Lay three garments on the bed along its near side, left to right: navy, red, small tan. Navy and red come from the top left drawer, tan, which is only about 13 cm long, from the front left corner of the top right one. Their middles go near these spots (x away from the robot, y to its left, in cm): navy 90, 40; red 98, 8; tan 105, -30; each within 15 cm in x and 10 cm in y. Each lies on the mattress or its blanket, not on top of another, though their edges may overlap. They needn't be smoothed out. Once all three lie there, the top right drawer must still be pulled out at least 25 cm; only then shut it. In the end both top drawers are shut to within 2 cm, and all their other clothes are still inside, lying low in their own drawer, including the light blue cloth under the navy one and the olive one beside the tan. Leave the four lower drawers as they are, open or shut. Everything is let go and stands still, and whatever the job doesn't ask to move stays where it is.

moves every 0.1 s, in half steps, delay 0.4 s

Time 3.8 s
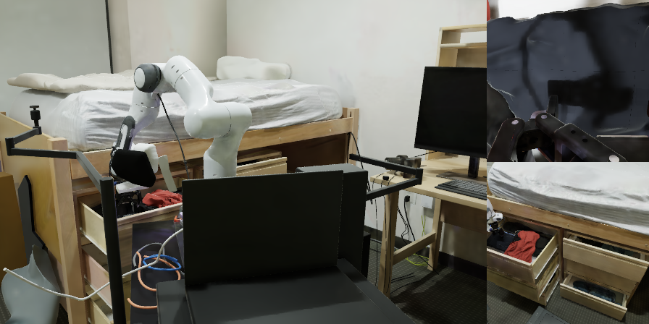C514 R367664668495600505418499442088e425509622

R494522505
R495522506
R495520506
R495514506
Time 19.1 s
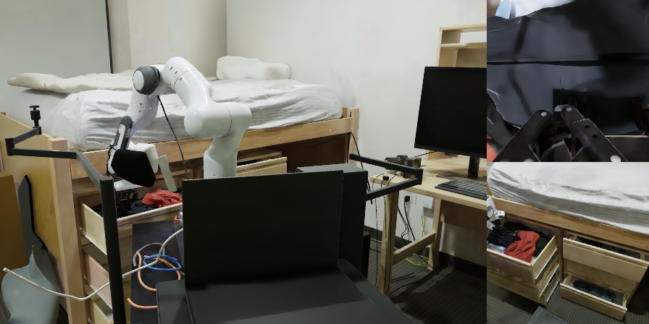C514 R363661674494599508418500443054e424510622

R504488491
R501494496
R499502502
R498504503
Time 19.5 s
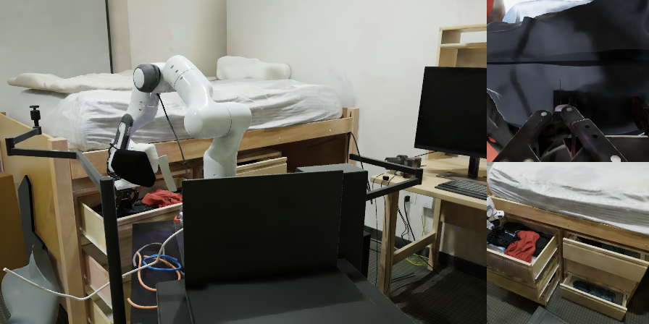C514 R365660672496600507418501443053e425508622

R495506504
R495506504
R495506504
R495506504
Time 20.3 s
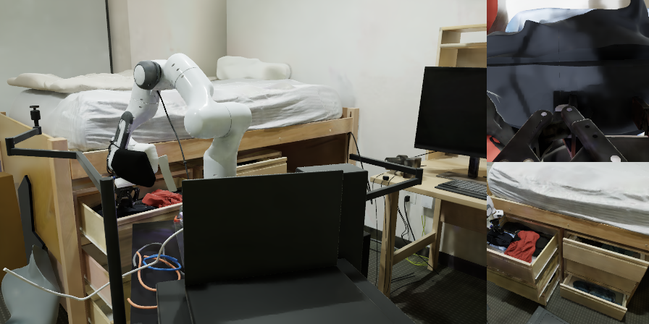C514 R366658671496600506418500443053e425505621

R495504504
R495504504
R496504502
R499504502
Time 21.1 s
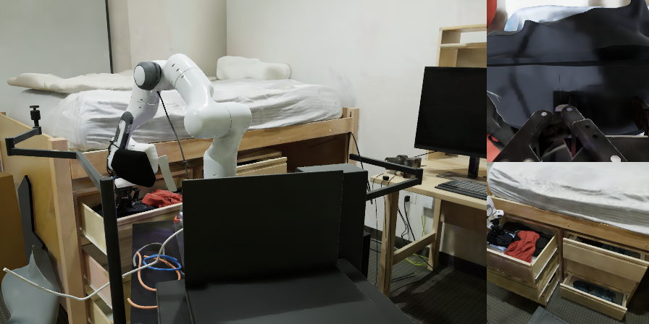C514 R365658671496600506418500443053e425506621

R504480495
R506460492
R513422483
R522386474
R536352462500496500490
R548328451500492500490
R562314439501490498490
R572308432503486500490
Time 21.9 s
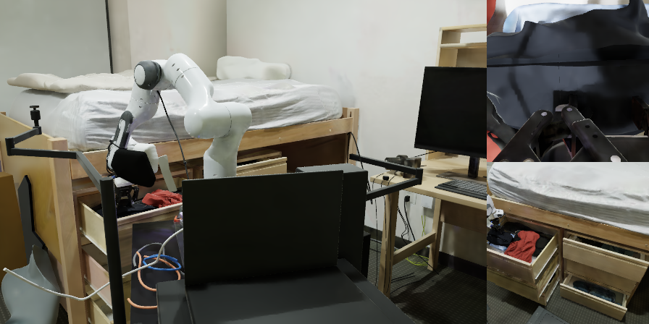C514 R364656672495600507418500443053e426504620

R573306430504486501490
R572304432504486501490
R564298443506486502490
R556294453508488503490
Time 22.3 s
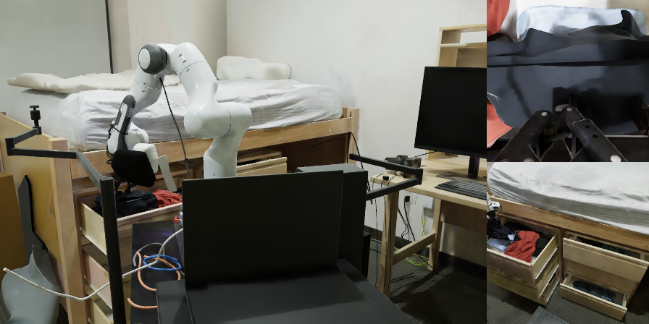C514 R366637669492599508420499439053e433490614

R549290462511488506490
R544290468512490507490
R540294470511490509490
R538296474511490509490
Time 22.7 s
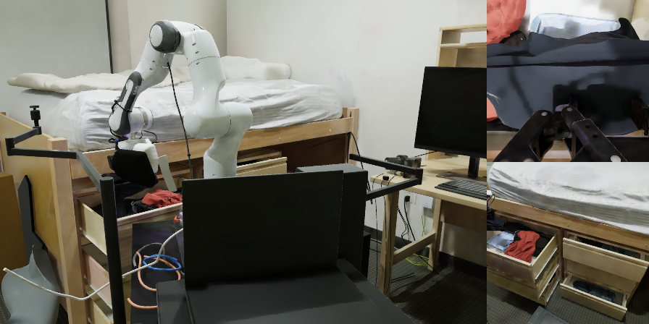C514 R370612663489599510425498434053e447473602

R537300475511490509490
R534302476511492509460
R529308482510492507460
R521310489510494507463
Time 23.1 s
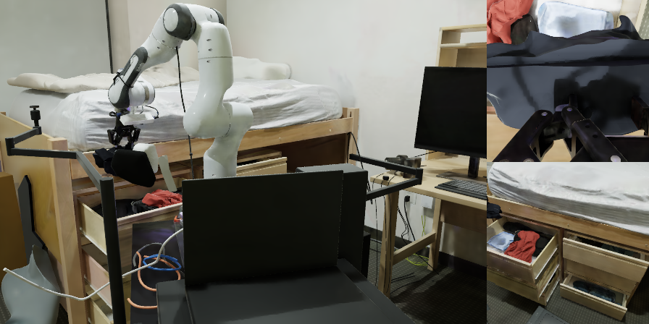C514 R371583661483597515429498429051e461462587

R510314503510494507468
R502316514510496507475
R491322528508498509484
R481326538507500508493
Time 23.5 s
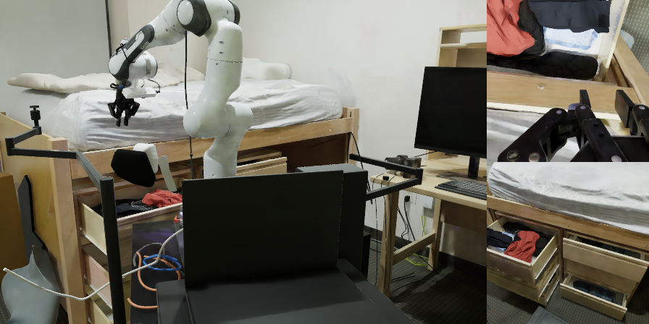C514 R372554660476595520433499426029e473459573

R471334551507502508500
R463338562507502508500
R444356583507504508500
R431374601507504508500
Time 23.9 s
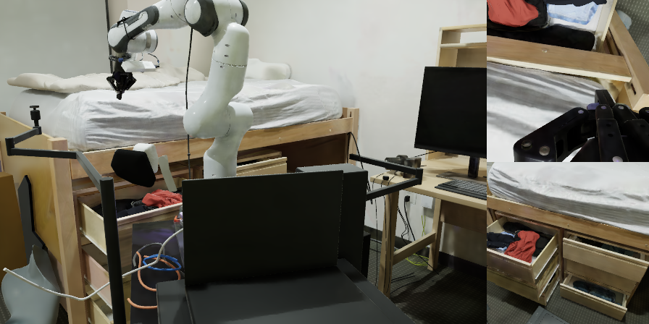C514 R370527662470592525435500424000e479458567

R413406620507506508500
R404434635508506506500
R395466647508508503500
R389486652508508503500
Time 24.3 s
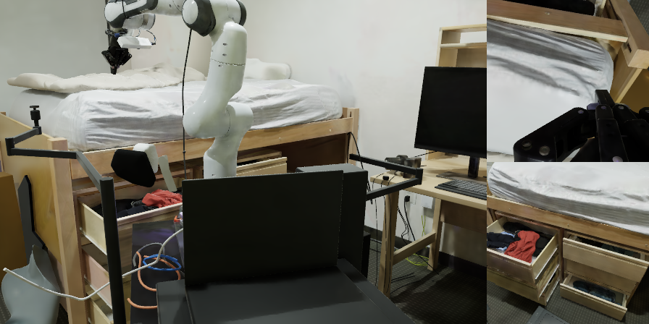C514 R363502670464588530435500424000e476459571

R387498651508510506500
R386502649508510506500
R398512633510510507500
R408520616508510506500
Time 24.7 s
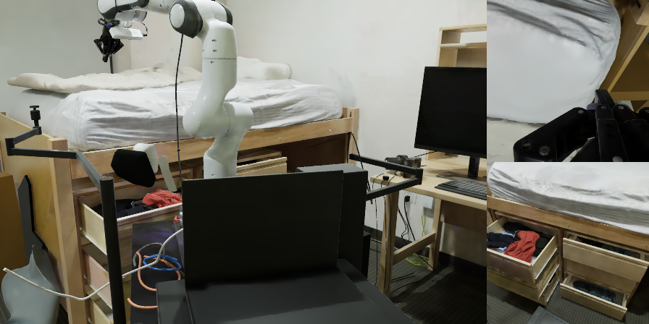C514 R350492686459584534435499424000e464462585

R423538594508510506500
R431546581508510506500
R443550567508510506500
R451552558508510506500
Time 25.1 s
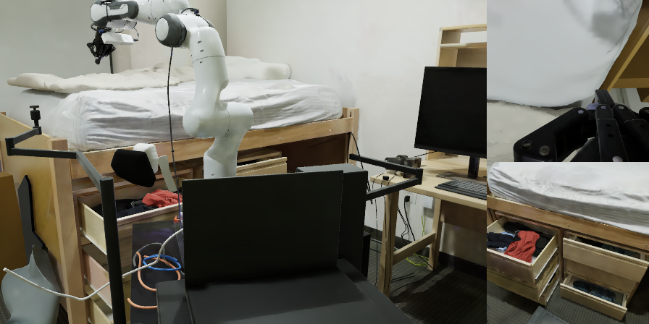C514 R335495705456582537435499424000e449471601

R460546550509510504500
R466540544509508504500
R471534538508508503500
R476528535508508503500
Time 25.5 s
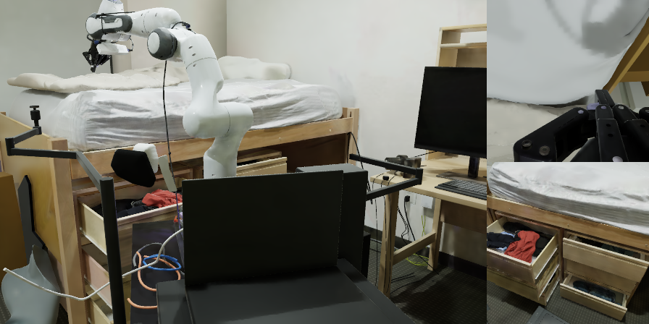C514 R325504716454580539434498425000e441481611

R483514525507508500500
R491502516506508499500
R496494509506508499500
R498488506506508499500
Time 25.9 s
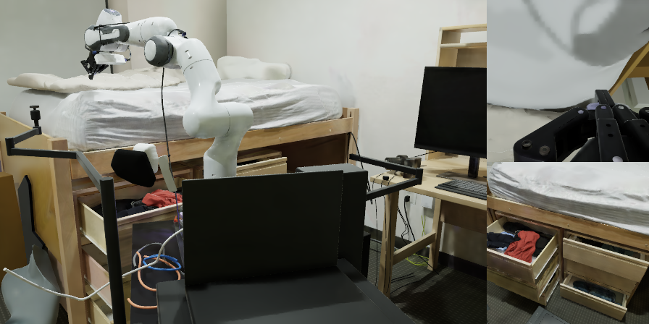C514 R320512722452578541433498425000e437487615

R502490504504508498500
R502492504504508498500
R502496504504506498500
R502498501
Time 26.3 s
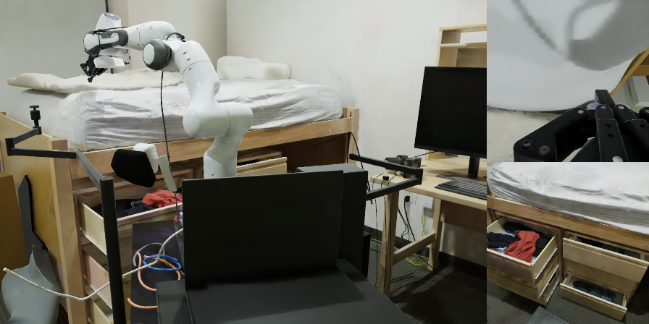C514 R318514724451577541433498425000e435489617

hold
hold
hold
hold
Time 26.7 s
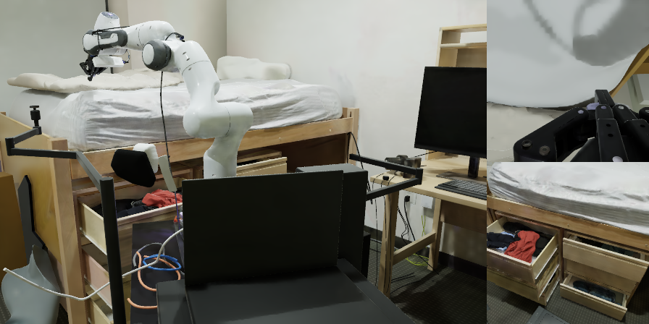C514 R318513725453576544431500427000e435489616

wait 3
R513488487498500499514
R527476475497500498508
R552448449494500495524
R578426424492500491516
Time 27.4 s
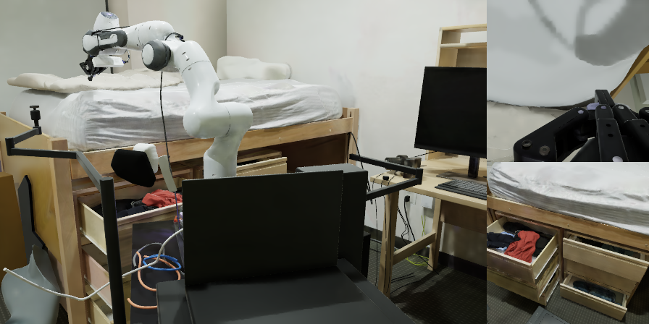C514 R319513725453576545431500428000e435489616

R611418391489494484537
R635420366489486479529
R649442345493474472539
R657466328497460468531
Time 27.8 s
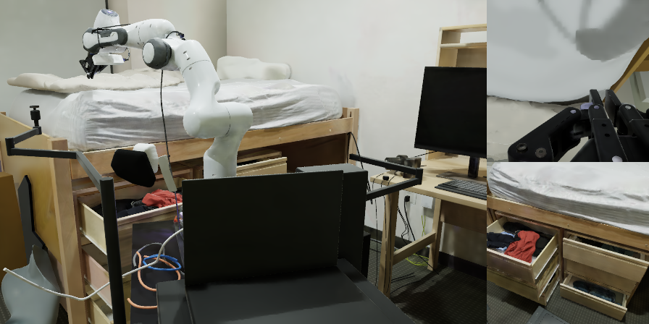C514 R320509724453576545431501428016e437486614

R654504321501450463540
R653534320500444460534
R642578331500440460525
R630610343500438460517
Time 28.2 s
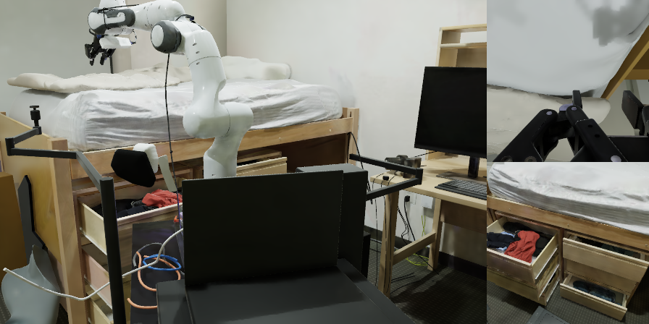C514 R334494711457579543435506425050e448473603

R614644361501436463508
R603664375500434464500
R588674391501434468500
R576676407502434471500
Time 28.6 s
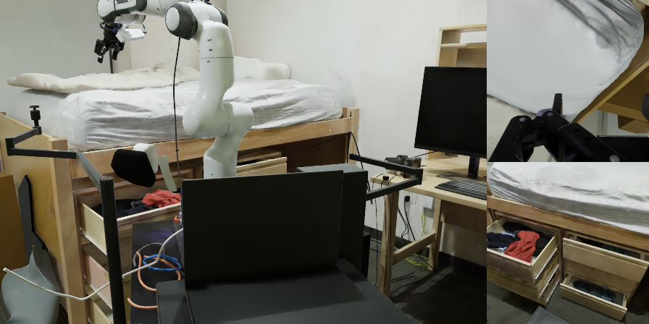C514 R353496690463586535457518411084e463462587

R562676422502432474500
R549676432503432477500
R533676447500432480500
R522676459499432482500
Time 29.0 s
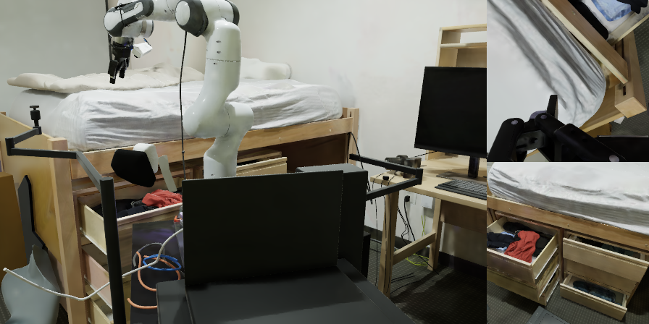C514 R366519675472593525490523403089e471459576

R507680475499432482500
R493684490498432483500
R484688498499432484500
R481692505499434484500
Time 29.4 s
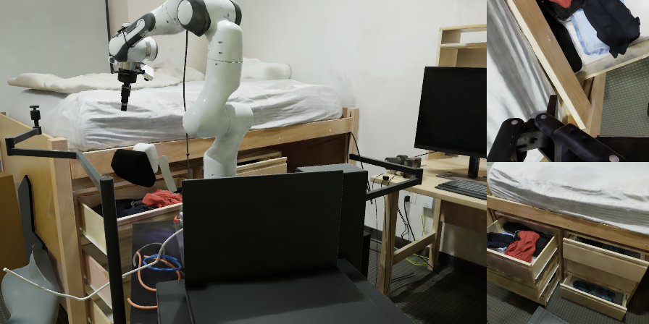C514 R374546667479596518524523406089e472459575

R477690510499440484500
R475688516499444484500
R471678521499452489500
R465670526497458490500
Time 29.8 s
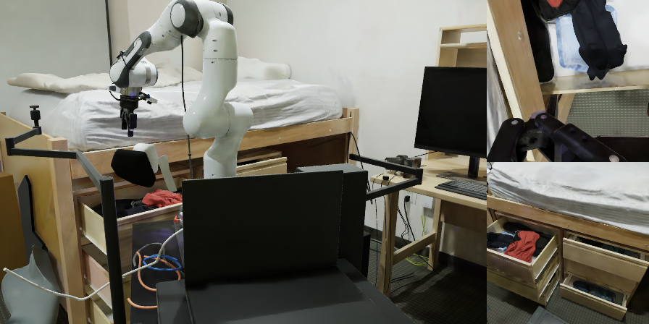C514 R376573665484598511554518418089e465461583

R463648529498468493500
R464628530498472496500
R468598529500478497500
R471572525498482499500
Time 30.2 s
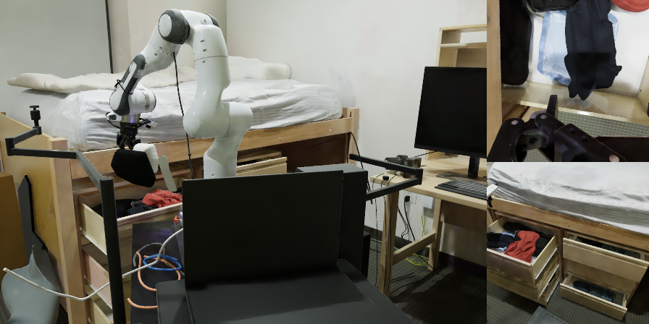C514 R375601665490599507574512434089e453468597

R477540520500488500500
R479516517500492500500
R485502513502494501500
R487496510502494501500
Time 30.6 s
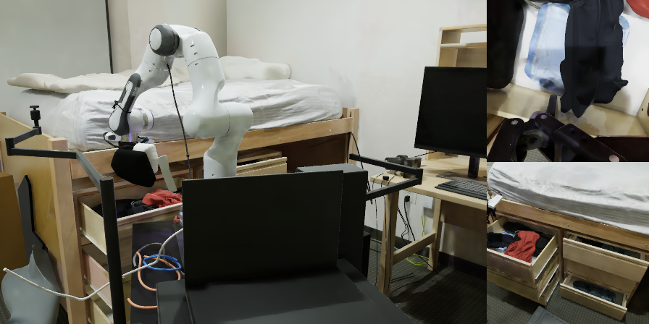C514 R372621667493600505582508443089e443477608

R491494506
R492496504
R493498502
R496500502
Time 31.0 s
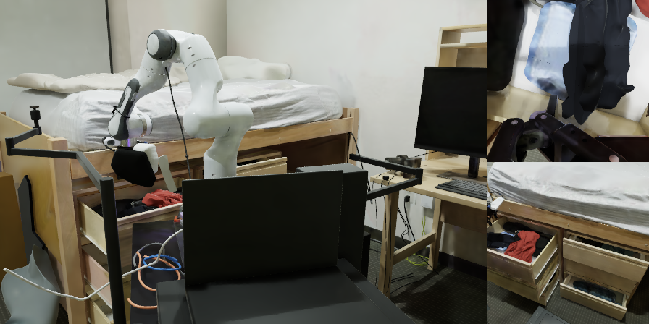C514 R371625669493600504583508444089e441481611

hold
hold
hold
hold
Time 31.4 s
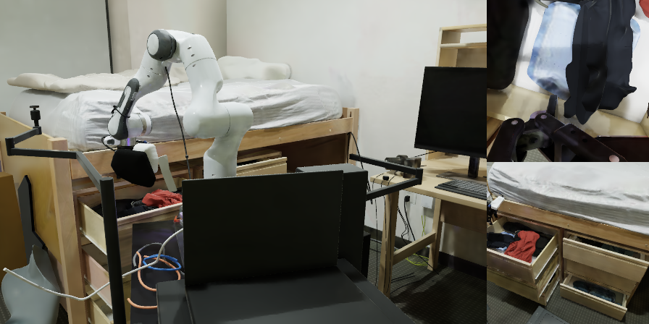C514 R370624670493600505584509446089e441481611

hold
hold
hold
R498520499
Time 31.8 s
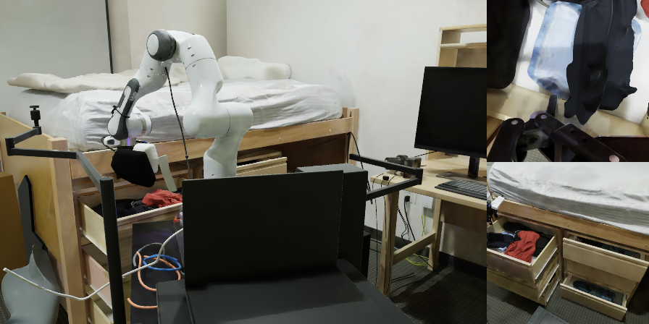C514 R370624670493600505584509447089e440481612

R499544502498502499500
R496578505497502498500
R493606510497504498500
R489618514498504496500
R487622520496504495500
R486602522499504494500
R485582523499504494500
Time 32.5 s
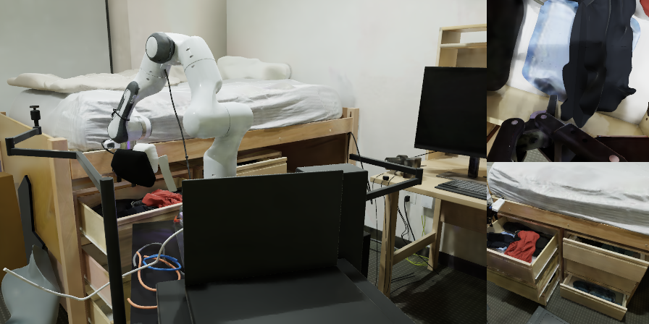C514 R370630669494600503584506446089e438485614

R487548520
R485522523
R487506527
R487498530
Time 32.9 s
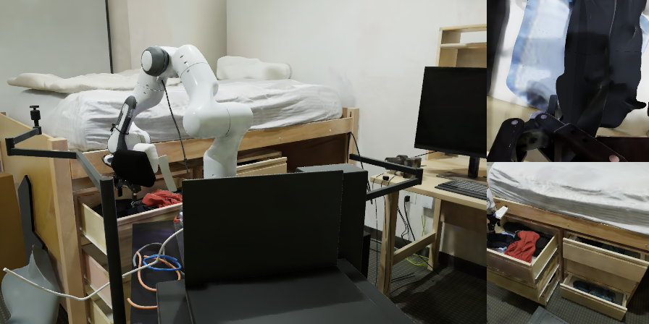C514 R370646669498600499584502446089e433495620

R487498530
R487498530
R487498530
R487498530
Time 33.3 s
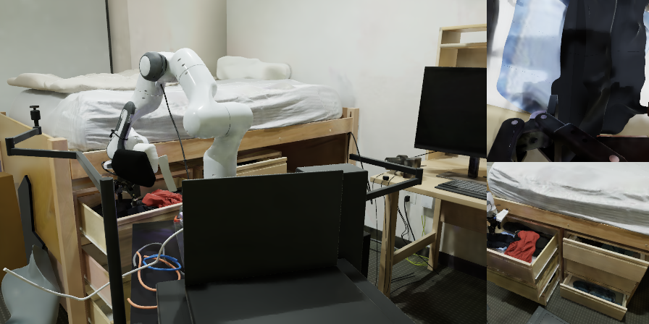C514 R370651668499600498584500446089e431499622

R487498530
R487498530
R487498530
R487498530
R487498530
R490502530510502507500
R490504530515504517500
R493510532520504523500
R499510527522504527500
R511526519515504519500
R516542509509502512500
R515552507504502505500
R510554507
R503542510502502501500
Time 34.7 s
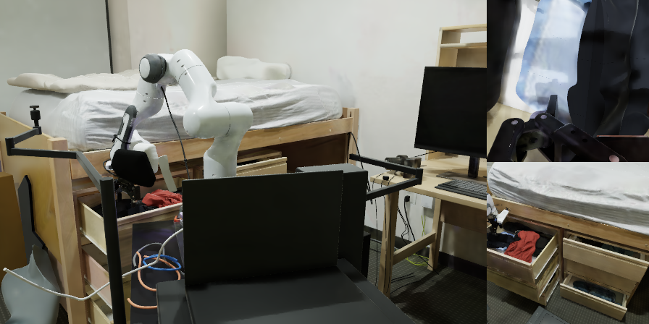C514 R368653672489599506583513445089e430501623

R499536512500502500500
R499530512
R500528510500502497500
R501524508
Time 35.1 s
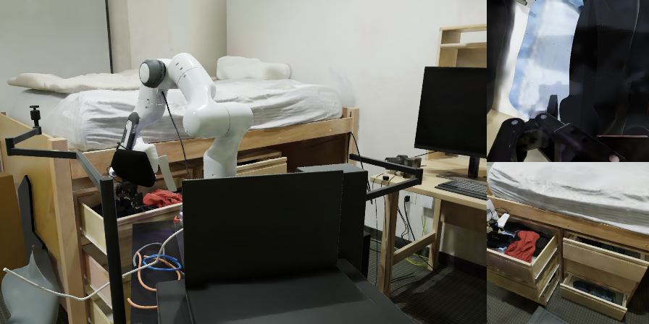C514 R370659672487599508582515445089e430505625

R502522507
R504520505498500496500
R505520504
R505520504498500493500
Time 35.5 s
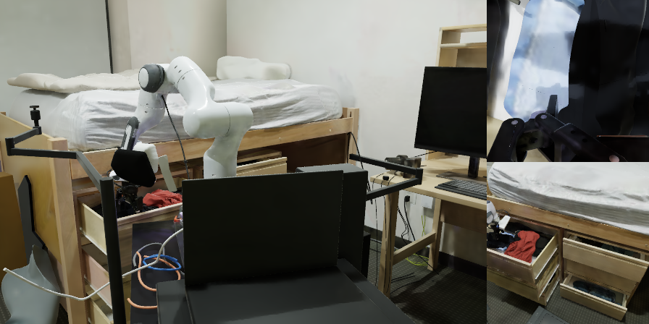C514 R369664673487599507582515445089e428509626

R505516504
R505510504
R505504504
R506502502
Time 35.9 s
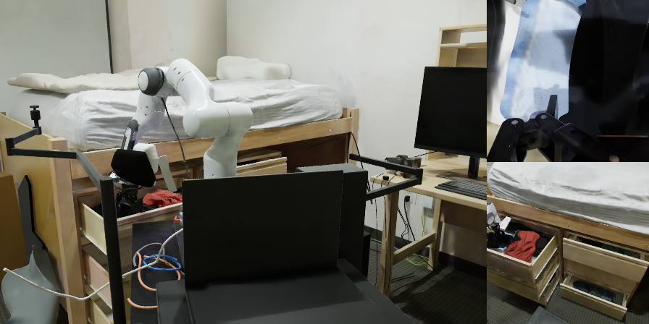C514 R369667673488599507582514445089e428512627

R506500502501502498460
R506500502501502498460
R504500501501502498460
R503500500500502500460
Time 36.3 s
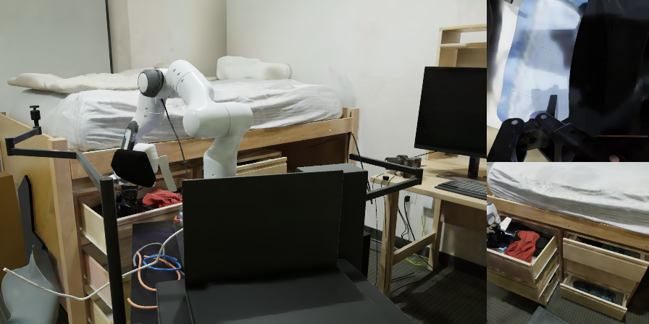C514 R369668673489599506583512445089e427513627

R501500498500502500460
R501500498500502500460
R505504494498502499460
R505506494500502500460
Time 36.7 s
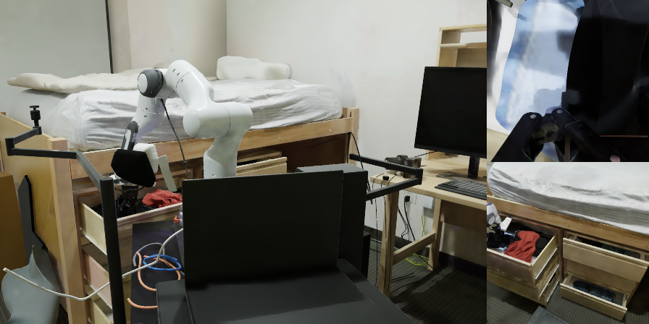C514 R370668674490599506583512445063e427513627

R505508494500502500460
R505508494500502500460
R505508494499500502460
R505508494
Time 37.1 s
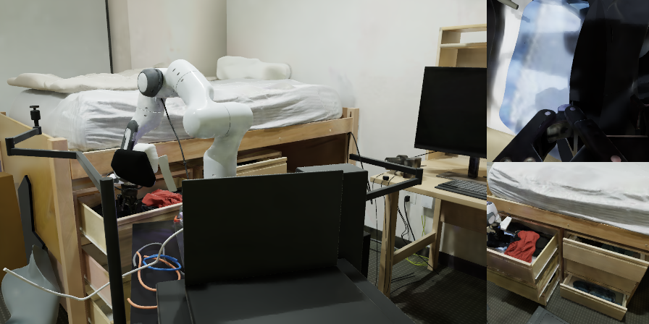C514 R369667674490599507583512445048e427513627

R505508494
R505508494
R505508494
R505508494
R505508494
R505508494
R505508494
R505508494
R505508494
R505508494
R505508494
R505508494
R505508494
R505508494
R505508494
R505508494
R505502494500500503490
R505496494502500507490
R505490494504500508490
R505482494504502511490
R507472490504502511490
R509462489504502511490
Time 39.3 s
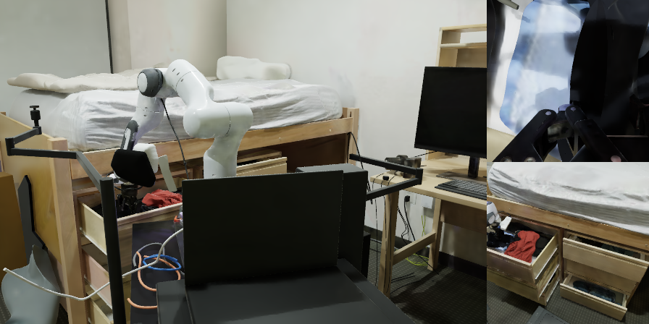C514 R369667674490599507583512445047e427513627

R511452486504500508490
R512444484502500507490
R512432484502500507490
R513424483502502507490
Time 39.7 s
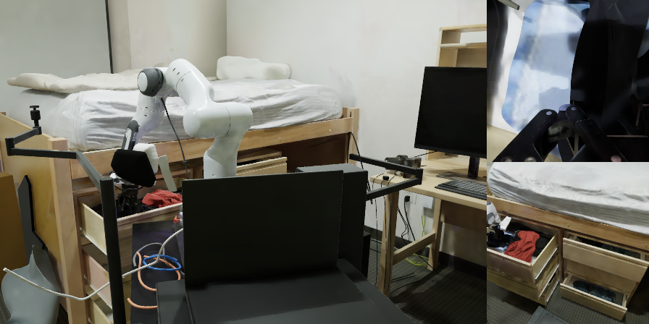C514 R369667674488599508582515445046e427512627

R516416482501502506490
R519410479
R517412478
R518416476
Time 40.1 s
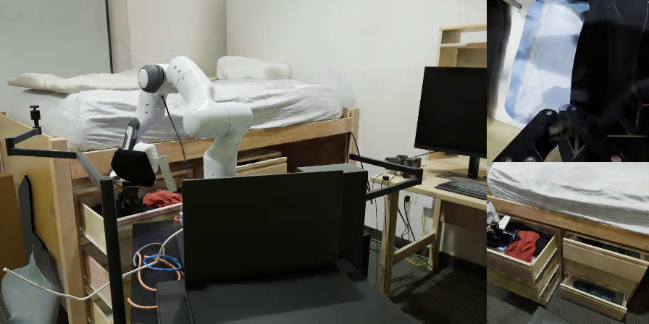C514 R370663673487599510582516445046e428508626

R517436478
R515452481
R512466484
R511474486
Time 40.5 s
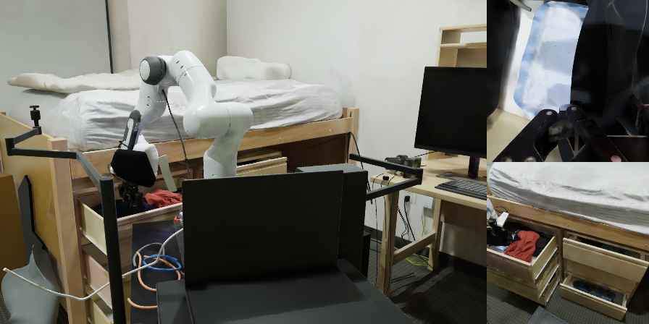C514 R371654672486598511582518445046e431501623

R507478488
R506478489
R506478492
R504482495
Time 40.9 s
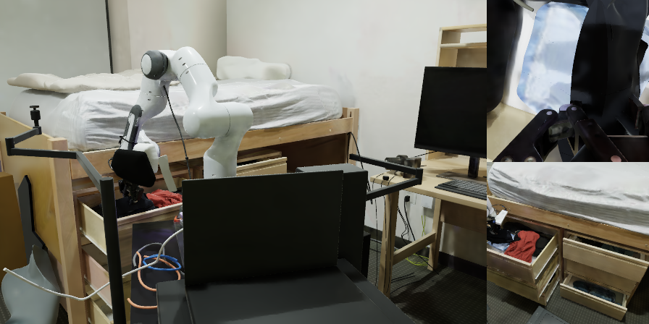C514 R372650671485598511582518445046e433497622

R502488497
R501496498
hold
R498506499
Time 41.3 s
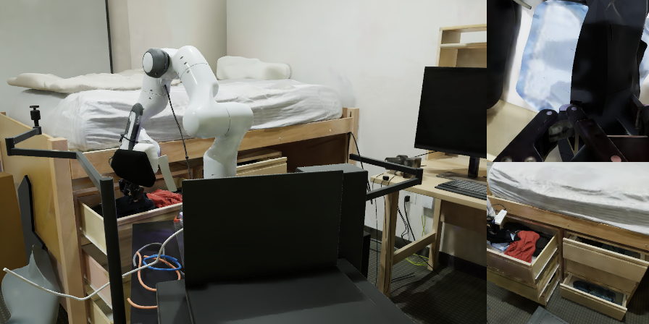C514 R372648670485598510581518445046e434495622

R499506502
R498506503
R498504503
R498504503
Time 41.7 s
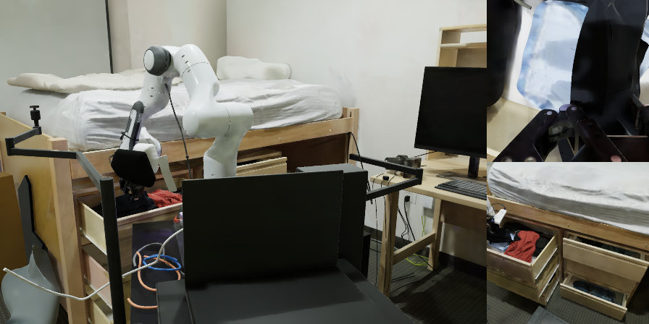C514 R373646670484598510581518445046e435494621

R498504503
R498504503
R498504503
R500484500
R504464495502500501490
R511426489
R519388479503500502490
R527358471505502504490
R537338465505502504490
R541328463505504504490
R544324463503506502490
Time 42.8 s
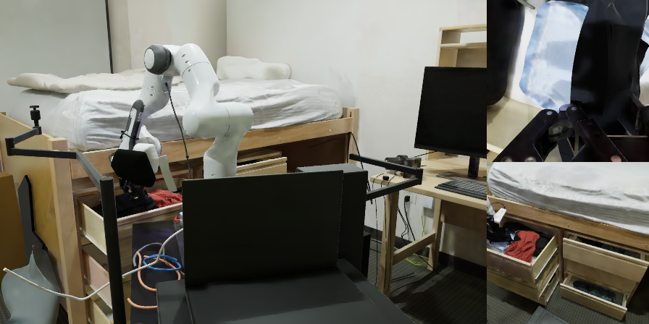C514 R372643670484598510581519445046e437491620

R541320466505508504490
R537316468504508505490
R533312473505508506490
R531312476505506506490
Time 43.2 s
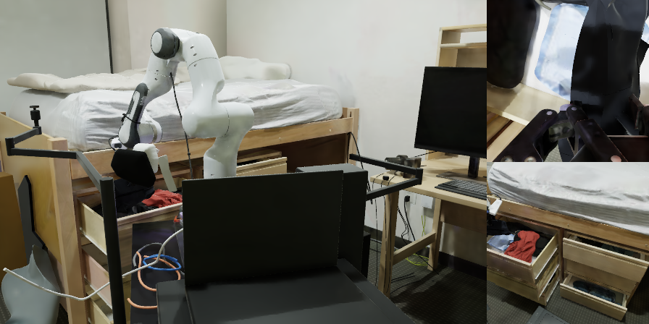C514 R374623668481597513581523446046e446478611

R530312477507506508490
R527312478507506508490
R524314478507506508490
R522316481507506508490
